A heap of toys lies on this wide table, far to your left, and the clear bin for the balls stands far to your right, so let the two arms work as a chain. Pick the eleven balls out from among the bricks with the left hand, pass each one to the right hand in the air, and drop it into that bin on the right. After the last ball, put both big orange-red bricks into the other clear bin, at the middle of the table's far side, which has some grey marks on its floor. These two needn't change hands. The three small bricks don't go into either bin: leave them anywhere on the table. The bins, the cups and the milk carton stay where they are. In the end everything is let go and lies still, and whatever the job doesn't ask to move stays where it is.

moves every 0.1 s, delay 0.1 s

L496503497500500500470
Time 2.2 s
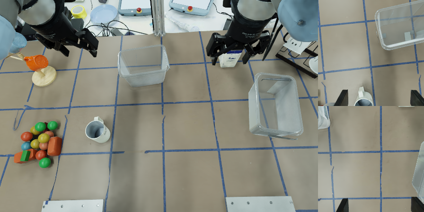C566 R547611333498600500600502503088 L435606340503598517600498492087

L491505493500500500470
L478513483499499500470
L466519474
L450529462498498500486
L439537453497498500500
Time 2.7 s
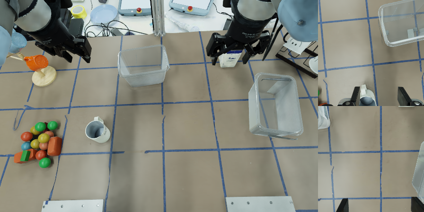C566 R547611333498600500600502503088 L429610336503599516600498493057

L430542446496498501500
L425546442495497501500
L422548439495497501500
L421548438495497501500
L421549437495496501500
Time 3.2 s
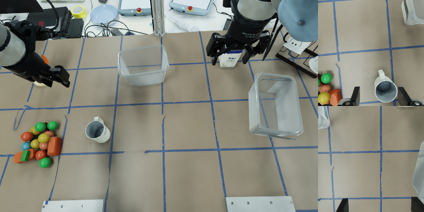C566 R547611333498600500600502503088 L407623319502599511600499496057

L421549437494496501500
L421549437494496501500
L420549437494496501500
L420549437494496501500
L420549437495497500500
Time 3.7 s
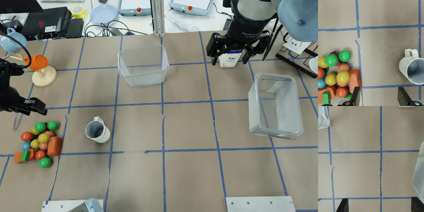C566 R547611333498600500600502503088 L383638300500600505600500500057

L424546440495497500500
L428544443496497500500
L438538451497498500500
L447533457497498501500
L460524468
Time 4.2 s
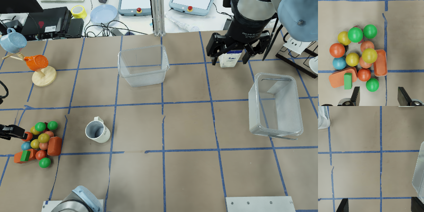C566 R547611333498600500600502503088 L362651284500600501600500503057

L470518476
L481512484
L489507491
L494504495
L497502497
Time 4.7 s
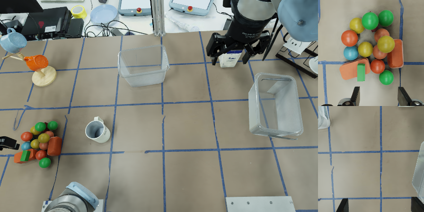C566 R547611333498600500600502503088 L355655278500600500600500503057

L498501499
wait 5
L497503504
L493506508
L482515521500499500500
L472523533500498500500
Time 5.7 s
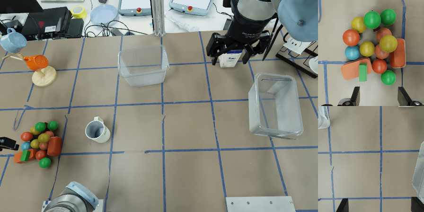C566 R547611333498600500600502503088 L353657279500600499600500504057

L462536546500496500500
L454547555500495500500
L457556552500495500500
L462561546501495500500
L474558533501496500500
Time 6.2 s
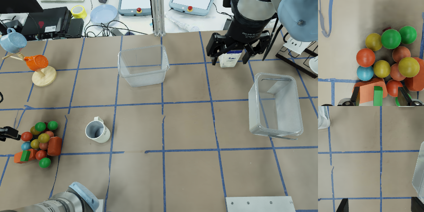C566 R547611333498600500600502503088 L341670292500600499600500508057

L484552521
L492544513
L497539506
L499535503
L500532502
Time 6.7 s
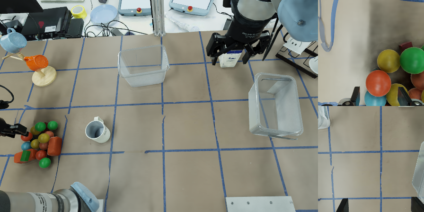C566 R547611333498600500600502503088 L337684297500600500599500510057

L501528501
L501525501
L501517501
L501511501
L501506501
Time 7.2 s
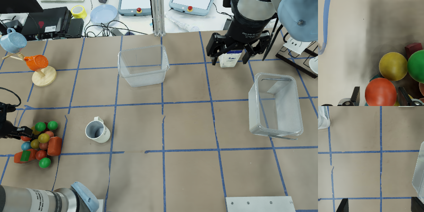C566 R547611333498600500600502503088 L337691297500600500599500510057

L502503501
L502502501
L502501501
hold
hold
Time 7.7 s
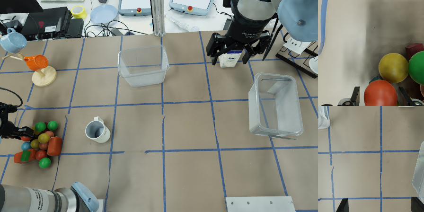C566 R547611333498600500600502503088 L337692297500600500599500510057

hold
R500500500500500500483 L500499500500500500460
R500500500500500500483 L499499500500500500460
R498502499501499501483 L499499500500500500460
R496504498
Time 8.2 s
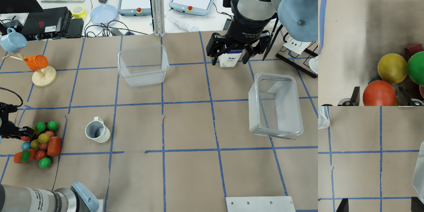C566 R547611333498600500600502503077 L337692298500600500599500510042

R490511494503494503494 L499492500500500500460
R485516491505491505500 L499486500500500500461
R477524487508484508500 L500467500500500500461
R471531483511479511500 L501451500500500500461
R468534481514474514500 L511430501500500498490
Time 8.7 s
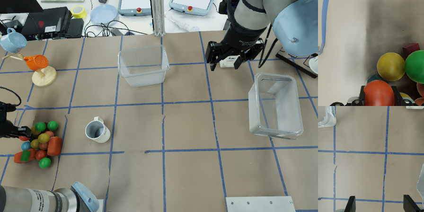C566 R542616330493600504599506512071 L337687298500600500599500510039

R466536480516470515500 L521415502500500495490
R466535480517468516500 L541411504500501491490
R467534481517467517500 L558412506501501487490
R468533481517467517500 L577424507501501484490
R469531482518467518500 L591436508501501482490
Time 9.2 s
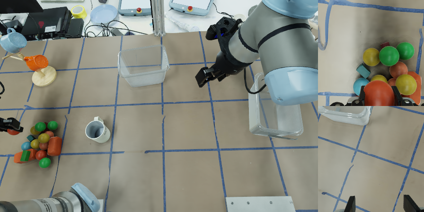C566 R532627325473595514588518545071 L348663299509600500599491510039

R469530482518467518500 L602452509501501480490
R469529483518467518500 L609464509501502478490
R468527483518467518500 L613476510502502476490
R467526483518467517500 L615485510502502475490
R466525484518467517500 L616491510502502474490
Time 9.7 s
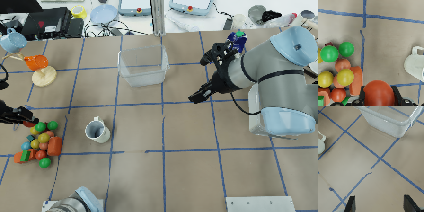C566 R523636319450585517563522575071 L379650302531595502595469508039

R464525484518467517500 L617496509501502474490
R462525484518467518500 L618497509501501474490
R459524485518467518500 L618498509501501474490
R454523485518467518500 L618498509501501474490
R450521486517467518500 L617499509501502474490
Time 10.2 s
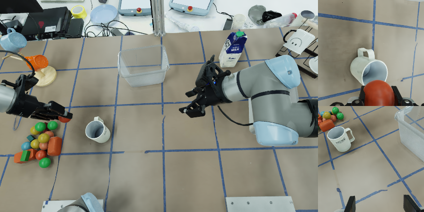C566 R511644315431571511529514595071 L414649306555583503583445505039

R444517487516469517500 L617499509501502476490
R440514489515472516500 L617499509501502477490
R441509492511480511500 L617499508501502479490
R443505495508487507500 L617499507501501480490
R449502497504493504500 L612500505500501483490
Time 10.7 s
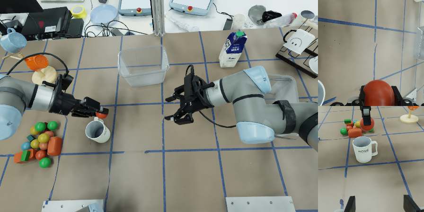C566 R494648311419559499500502600071 L450649309574568503568426503039

R455500498502496502500 L606500504500501485490
R462500498 L592500502500501490490
R467499499 L580500500500501493490
R474499499 L561500499500501496490
R480499500 L546500499
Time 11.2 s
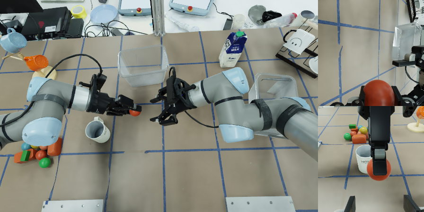C566 R482649310418558497497501600071 L478648311581558503558419502039

R487499500 L529501499
R492499500 L517501499
R496500501 L509501499
R498500501 L504501499
L502501499
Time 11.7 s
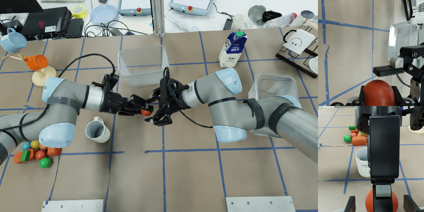C566 R479649310418558497496500600071 L485648311582558502558418502039

hold
hold
hold
hold
R501500500500500500460
R500500500500500500460
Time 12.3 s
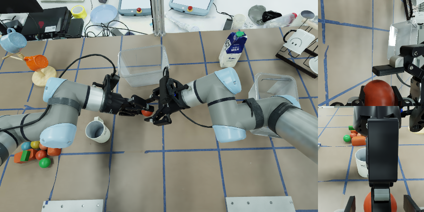C566 R479649311418558497496500600071 L485649311582558502557418502039

R500500500500500500460
hold
R500500499500500500460
R500500499500500500460
R500500500500500500466
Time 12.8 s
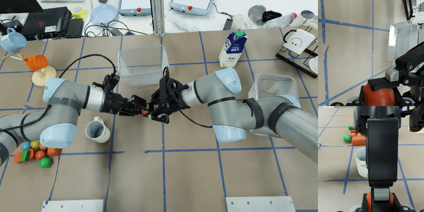C566 R479649311418558497496500600035 L485649311582558502557418502039

R500500500500500500466
R500500500500500500466 L500500501500500500519
L500500501500500500519
R501500500 L496495500500500500519
L492491500500500500519
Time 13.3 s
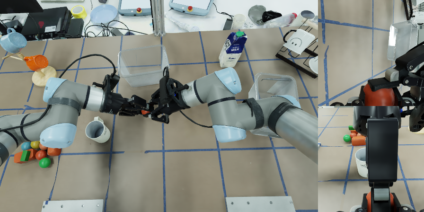C566 R479649311418558497496500600035 L485649310582557502557418502044

R507500500 L478483500500499501514
R514500500 L465477501499498501500
R533500501 L443481501497493504500
R551500502500501498490 L424486501494488507500
R574501505499502494490 L408495500491482511500
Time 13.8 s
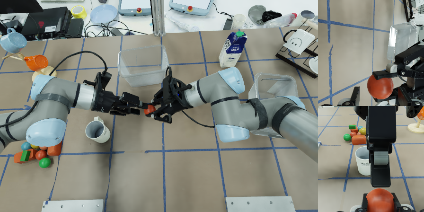C566 R484649311418558497496500600035 L475644311581559504559419505058

R592503507499503489490 L398502500488477514500
R605504510499504483490 L392506500485472517500
R612505511498504479490 L388510499483468519500
R616505513498505475490 L386511499481465521500
R618505514497505473490 L385512498480463523500
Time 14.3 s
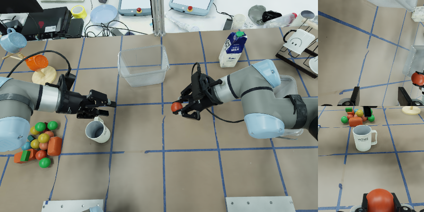C566 R513650314428570499501501600035 L444645311567573514566432533058

R619505514497506470490 L385513498479461524500
R620505515497506469490 L384514499479460524500
R621505515497506468490 L384515499479460525500
R621504515497507467490 L384517499479460525500
R621504516497507467490 L384520499480460524500
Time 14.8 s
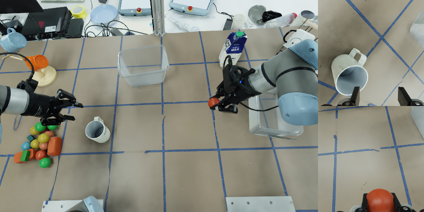C566 R549652319454589501507503600035 L410650310540590517558460571058

R621504516497507468490 L385523499480461524500
R621504516498506470490 L386528499481463522500
R621504516498506471490 L388531498482465521500
R616504516498505475490 L395534498485470519500
R611503515498505477490 L402536498487474517500
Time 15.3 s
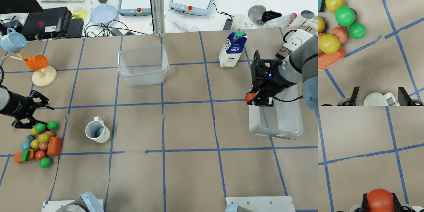C566 R585654324484599501515501599035 L376658310513599508532488594058

R597503514498504483490 L417535499490480513500
R584503512499503487490 L429533499492485510500
R564502509499502492490 L447526500495490506500
R548502507500501495490 L461520500497494504500
R530501505 L475513500499497502500
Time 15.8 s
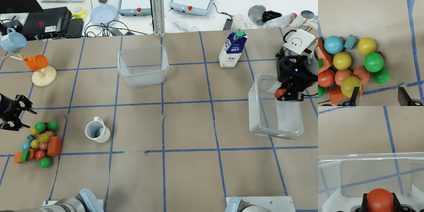C566 R611655328499600500518500598035 L354668309501600500515500599058

R518500503 L485508500
R510500502 L491504500
R505500502 L495502500
R503500502 L497501500
R502500502
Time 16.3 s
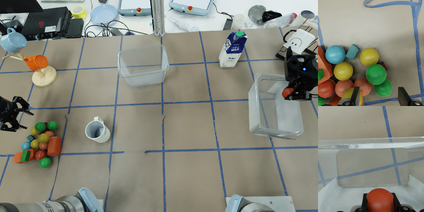C566 R615655328500600500519500598035 L351670309500600500514500599058

hold
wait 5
R499502499 L501505500
R499505499 L501511500
R498513498 L500523500
R497520498 L500534500
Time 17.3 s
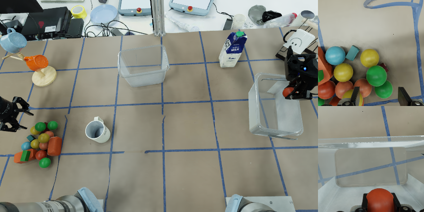C566 R616655329500600500519500598035 L350671309500600500514500599058

R495530497 L500537500
R494538497 L500537500
R494540497 L500534500
R494541497 L500531500
R495537497 L500530500
